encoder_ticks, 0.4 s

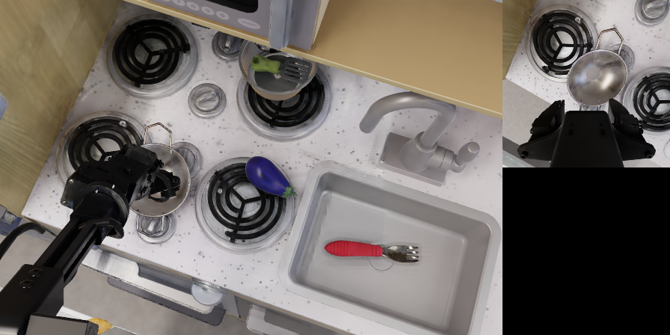R joints 11 0 48 17 33 -32, 235 59 154, 13 15 -98, 48 -87 -7, 56. Camera 82 -136 888, 29 10 -95, 31 -95 0
2168,2052,2598,2239,2420,1681,56

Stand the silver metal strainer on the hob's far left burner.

2091,2284,2214,2290,2737,1723,56
